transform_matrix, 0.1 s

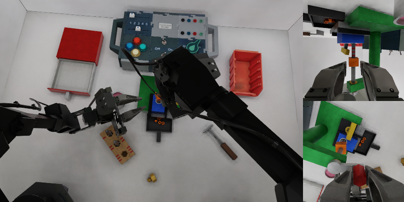R 339 -17 219, 1 -1 -100, -91 -40 -1, 18. L 345 59 106, 43 -86 -27, 89 45 0, 26. Camera 154 16 774, 29 1 -96, 9 -100 1
right matrix: 0.404 -0.915 0.010 0.339 -0.915 -0.404 -0.007 -0.017 0.010 -0.006 -1.000 0.219; gripper: 0.018
left matrix: -0.125 0.892 0.434 0.345 0.238 0.452 -0.860 0.059 -0.963 -0.004 -0.269 0.106; gripper: 0.026

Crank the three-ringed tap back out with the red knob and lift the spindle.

right matrix: 0.425 -0.905 0.007 0.334 -0.905 -0.425 -0.007 -0.001 0.009 -0.004 -1.000 0.216; gripper: 0.000
left matrix: -0.126 0.892 0.434 0.345 0.237 0.451 -0.860 0.059 -0.963 -0.005 -0.269 0.106; gripper: 0.027
